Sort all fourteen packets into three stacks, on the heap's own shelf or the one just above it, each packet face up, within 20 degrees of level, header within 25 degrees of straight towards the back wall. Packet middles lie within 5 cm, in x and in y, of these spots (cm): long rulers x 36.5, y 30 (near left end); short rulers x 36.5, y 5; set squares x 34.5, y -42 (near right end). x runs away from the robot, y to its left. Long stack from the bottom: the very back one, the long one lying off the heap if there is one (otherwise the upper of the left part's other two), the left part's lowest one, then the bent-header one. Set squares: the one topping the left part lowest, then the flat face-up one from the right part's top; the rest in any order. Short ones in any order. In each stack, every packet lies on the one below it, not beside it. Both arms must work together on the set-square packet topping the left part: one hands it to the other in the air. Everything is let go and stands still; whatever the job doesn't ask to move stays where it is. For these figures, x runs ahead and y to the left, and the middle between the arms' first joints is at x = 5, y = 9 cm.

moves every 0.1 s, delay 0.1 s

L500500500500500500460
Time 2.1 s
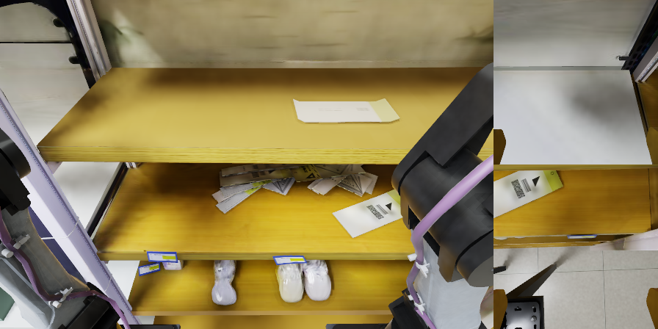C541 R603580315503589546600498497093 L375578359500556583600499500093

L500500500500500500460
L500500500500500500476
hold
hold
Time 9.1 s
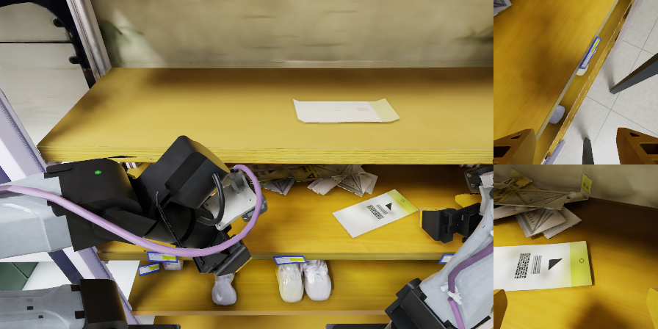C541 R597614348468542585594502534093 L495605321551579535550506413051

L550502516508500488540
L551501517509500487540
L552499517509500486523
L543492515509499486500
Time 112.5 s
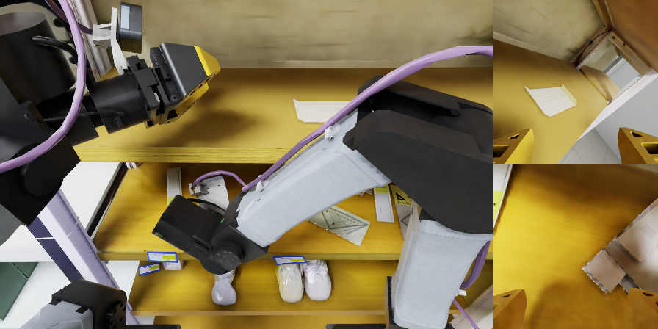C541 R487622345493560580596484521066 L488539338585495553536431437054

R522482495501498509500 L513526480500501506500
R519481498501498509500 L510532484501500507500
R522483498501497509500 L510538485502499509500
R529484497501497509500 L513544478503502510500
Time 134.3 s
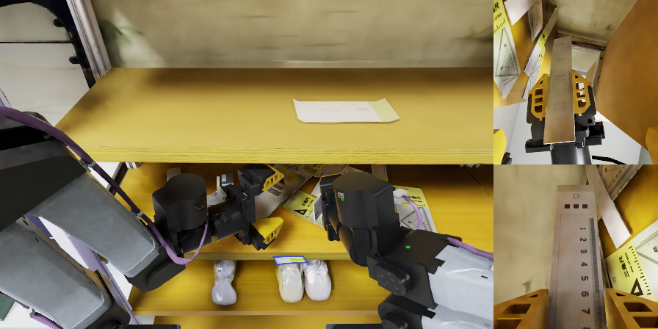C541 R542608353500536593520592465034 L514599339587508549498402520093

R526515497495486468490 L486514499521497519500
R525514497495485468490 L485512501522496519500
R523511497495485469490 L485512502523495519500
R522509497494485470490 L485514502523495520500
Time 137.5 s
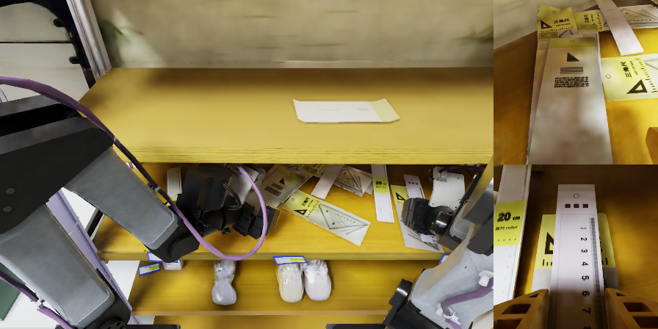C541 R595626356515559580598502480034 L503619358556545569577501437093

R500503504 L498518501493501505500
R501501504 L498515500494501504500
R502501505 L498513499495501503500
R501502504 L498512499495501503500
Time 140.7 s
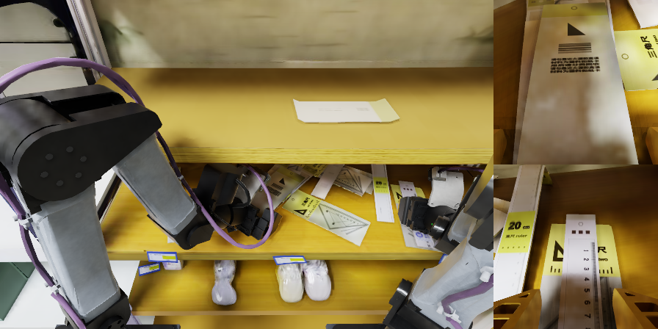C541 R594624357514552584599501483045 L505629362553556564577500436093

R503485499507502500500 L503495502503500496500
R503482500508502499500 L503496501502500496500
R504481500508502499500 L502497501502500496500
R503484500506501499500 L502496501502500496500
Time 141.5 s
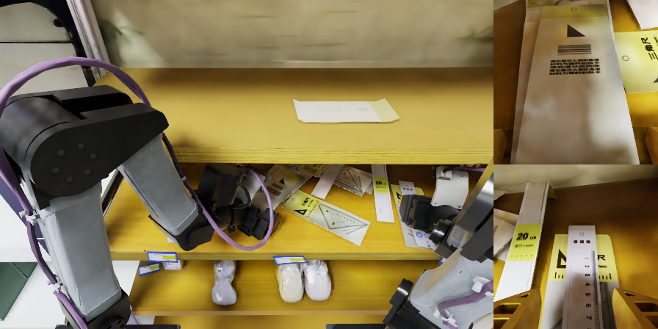C541 R594621356514547587599502484045 L505630363554555564577500436093

R504492500502502500500 L501495500502500497500
R503494500 L501497500
R502497500
L499501498
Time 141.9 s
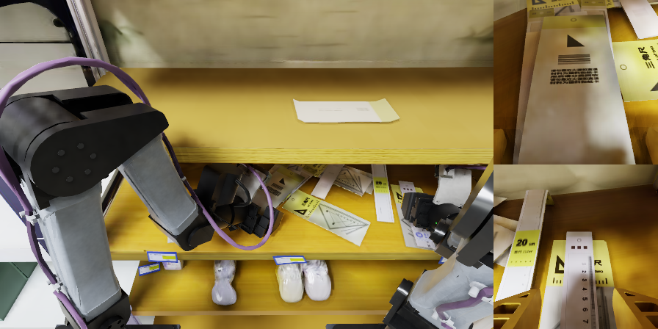C541 R594619356515545588598501483045 L506628364555552565576499436093

L498503497
L498503498
L499502499
hold
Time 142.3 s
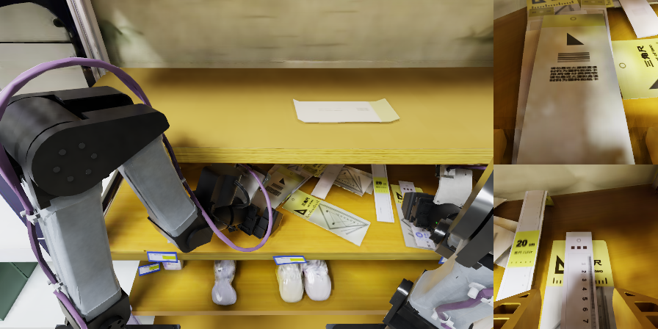C541 R594619356515545588598502482045 L506628363556552565577499436093

hold
R501499501
R502498501
R502498501
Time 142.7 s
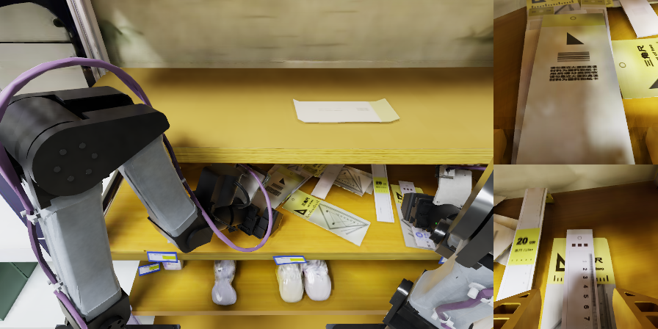C541 R594619356515546588598503482045 L506628363555552565577499436093

R502498501
R501499501
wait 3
L500500500500500500474
L500500500500500500474
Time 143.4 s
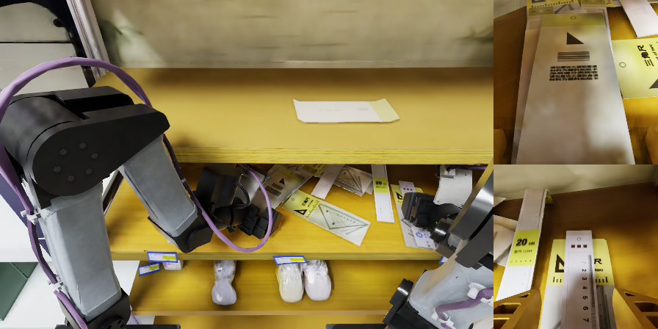C541 R594619356515545588598503482045 L506628363555552565577499436087

L500500500500500500486
L500500500500500500494
L500500500500500500494
L500500500500500500494
L500500500500500500504
hold
L499493499502499498500
L498486498504499497500
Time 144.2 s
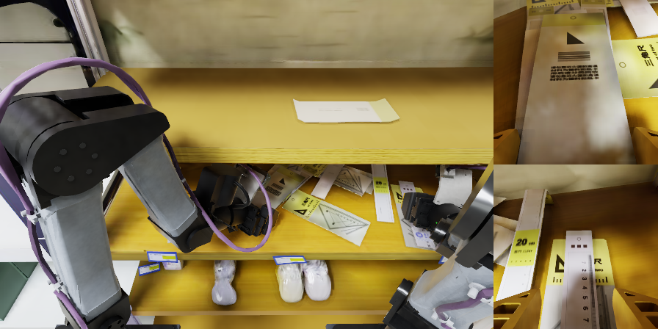C541 R594619356515545588598503482045 L506628363556552565577499436073

L497480497505499495500
L497474497507499494500
L500474500507499495500
L503476503506499495500
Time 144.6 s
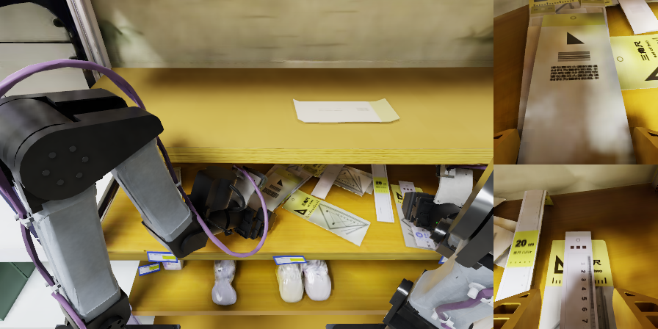C541 R595618356515545588598502482045 L504627361556551566577498436073

L504480505506499496500
L503482504505499496500
L503483504505500497500
L503483504505500497500
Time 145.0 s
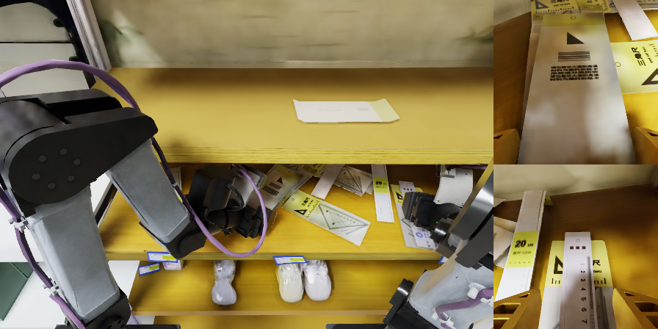C541 R595618356515545588598502482045 L504626361557549566577498436073

L503485504504500497500
L502490503503500498500
L501495502
L501498501
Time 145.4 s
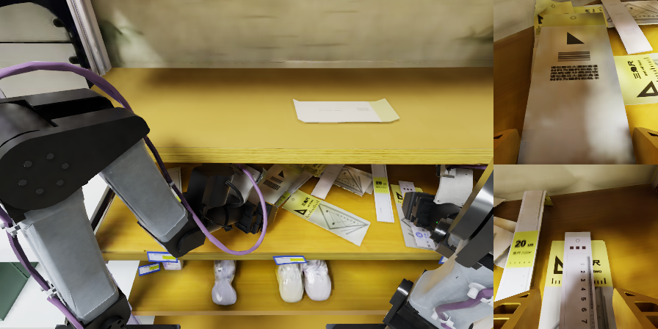C541 R595618356515545588598502482045 L504622362558546568577498436073

L501498501
L500498501
hold
hold
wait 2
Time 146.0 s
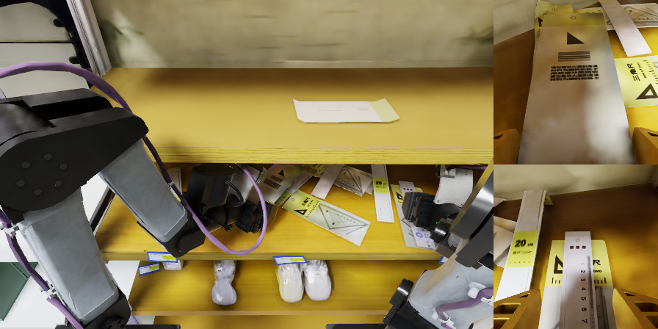C541 R595619356515545588598502482045 L505622362558545568577498436073

hold
L503498500501499499500
L506497500502499498500
L510493498503500497500
L513492498504499495500
L519488494504499492500
L524485492505499489500
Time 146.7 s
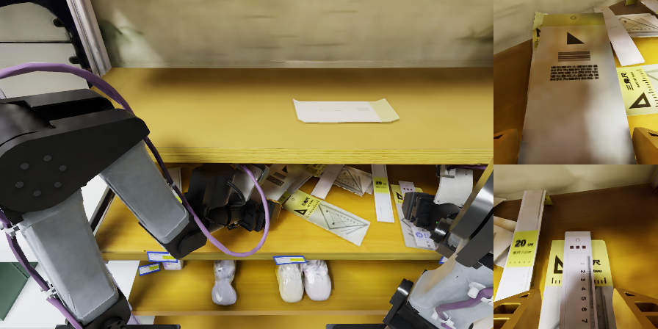C541 R595619356515545588598502482045 L507619361560540569576498435073

L525485489503498486500
L525486488501498484500
R496498498501501501540 L522487488497497482500
R493497497502501503540 L519488488493497480500
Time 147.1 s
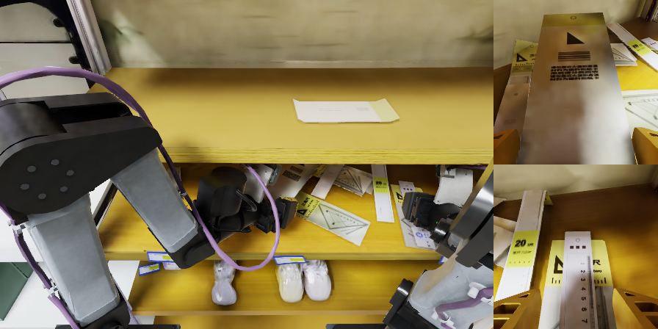C541 R595619356515545588598502482055 L516613357566528570574491434073

R487495494503503505528 L516492489489498479500
R481494492504503508508 L514495489485498479500
R476494491504504511500 L511501490482499480500
R474498490502506514500 L510503489479499480500
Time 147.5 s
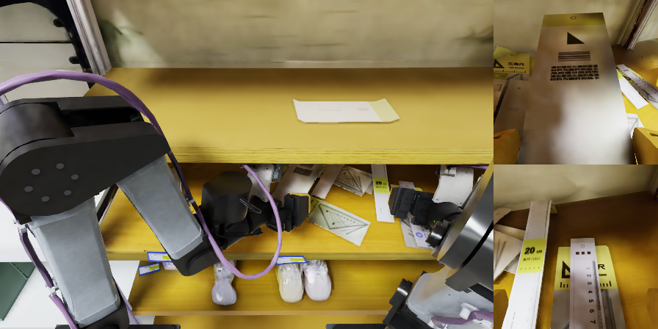C541 R592615356516540590598505480092 L521608354571519568570470436073

R471501490500507519500 L509505489478499481500
R469503489499508522500 L509508488477500482500
R469506488498510526500 L509507487476500482500
R468510487496511528500 L508507486476500482500
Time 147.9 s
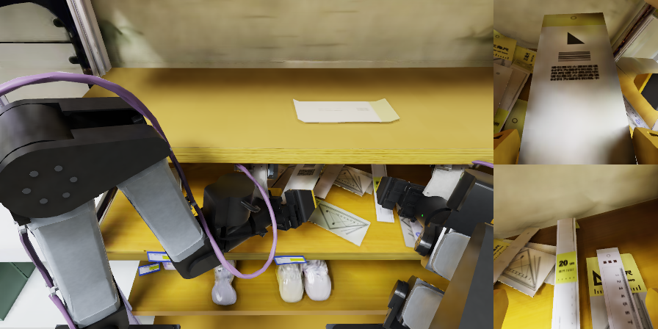C541 R583608356514535593596518479092 L523607351573518566563445445073

R469512487496511530500 L508506485476500482500
R471508489498511530500 L507505484476500482500
R474505491500511530500 L504503485477500482500
R476504492500510529500 L502502485477500483500
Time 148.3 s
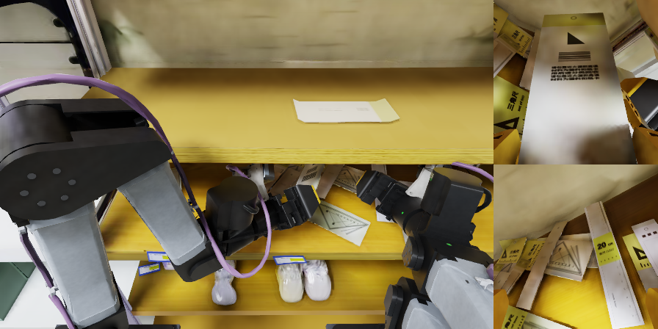C541 R570608354508537592587542475092 L525607348575517563551424459073

R478503494500510529500 L500500485477500482500
R478504495499510530500 L499497484477501482500
R479503496498511529500 L497497484476502482500
R480502496497511529500 L496496484476503482500
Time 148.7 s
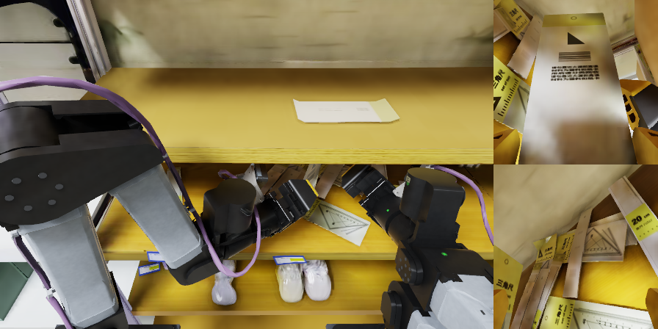C541 R559606353500536593572565475092 L525605346577515562536410477073

R480499496497511529500 L494498484475504483500
R480495496498512529500 L492501484475504484500
R479494496498511529500 L491504484474505486500
R479495495498511528500 L490507486474505487500
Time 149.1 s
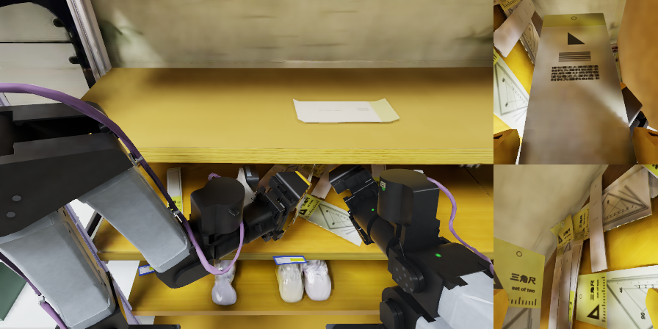C541 R549607352492538592550581471092 L524600342581510558516401495073

R479497494497510528500 L489510488473505488500
R479497495497509526500 L490514488473505490500
R487496498498508520500 L493516488478505494500
R490494501499508516500 L495516489482504496500
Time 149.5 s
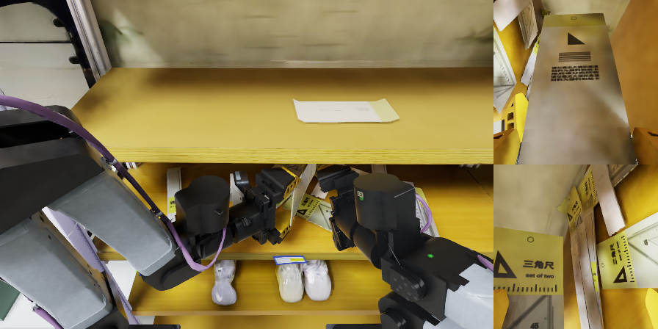C541 R539608349485540590528589465092 L521598340584508554499401516073

R490491503501507514500 L496517491484503498500
R487490503501504512500 L496517492486503500500
R489489504502504510500 L496515493488503500500
R491487504503504509500 L496516494490502501500
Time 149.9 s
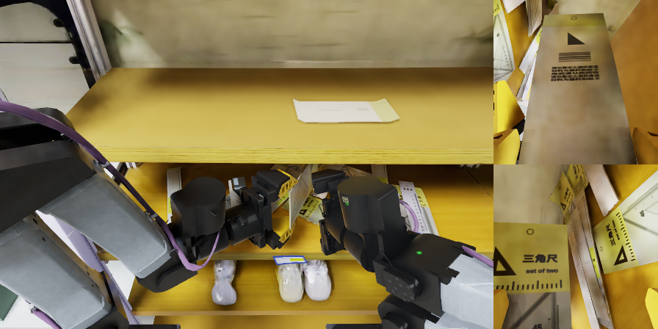C541 R535610348482543589517590460092 L520598338585508552493404527073

R492487504503503508500 L496518494490502502500
R492487504503503508500 L496517494491502502500
R493488504503503507500 L496516494491502502500
R491489503502502506500 L496515494492502502500
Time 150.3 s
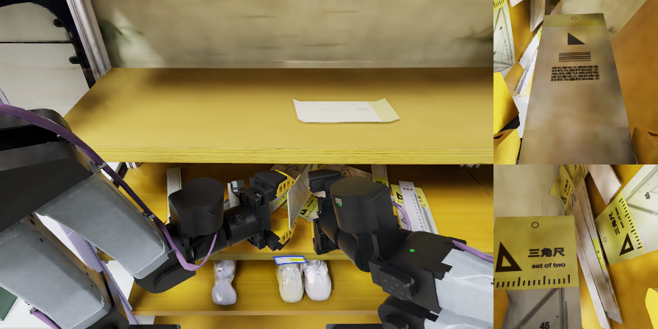C541 R532610348480542588511591459092 L520599337586509551491406532073

R495489504503502505500 L496514495493502503500
R498488504503503504500 L497515495494502503500
R499488504503502503500 L498515495495502504500
R500490503503502502500 L498516495495502504500
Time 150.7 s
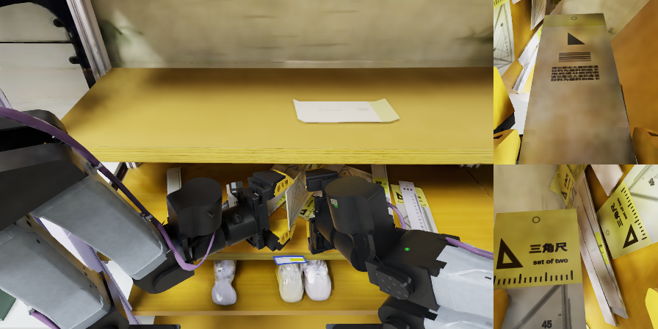C541 R530610349479542588507591459092 L519598337586509551489407535073

R500490503503502501500 L498515496496502504500
R500491503503502501500 L499511498497501503500
R500492502 L499508499498501503500
R500495502 L500505500
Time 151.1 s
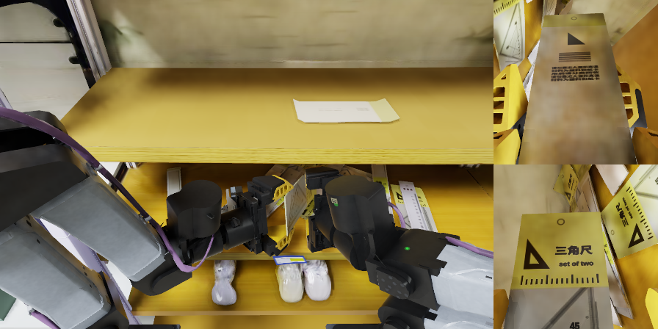C541 R530609349480540589506592460092 L519601336586512549492408538073

R501498501 L500504501
hold
hold
hold
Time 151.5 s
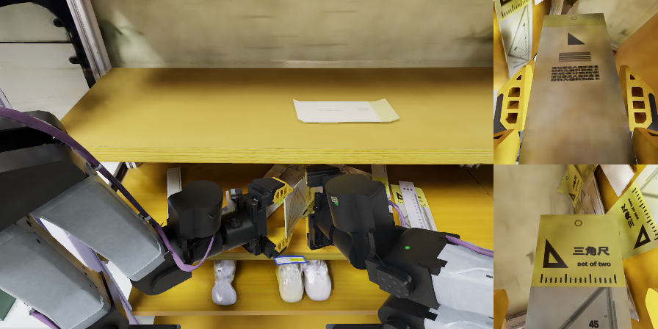C541 R530608349480539590505592461092 L519602336586515548494408539073

R501502502498501499500
R502503505498503498500
R502503504498503498500
R501503502
hold
